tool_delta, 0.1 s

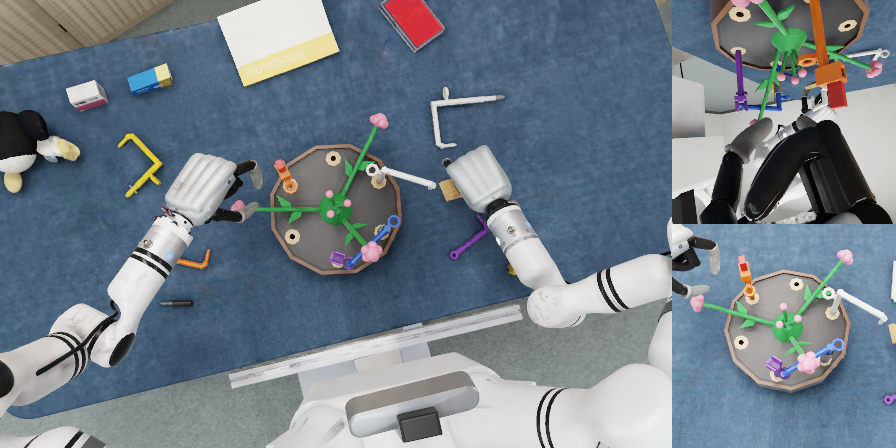R 244 938 168, -14 99 -7, -52 -1 86, 39, tips -23 97 121, -38 130 140, -30 83 79, -44 83 63, -60 81 54. L -128 802 127, 84 54 -11, 19 -10 98, 23, tips 17 98 119, 42 120 139, 32 81 77, 43 81 61, 56 86 48. Camera 1008, 0 99 10, 100 0 0

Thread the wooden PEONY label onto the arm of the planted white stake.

R498501491501509499461i500500500 L500500500500500500506t500500499i500500500
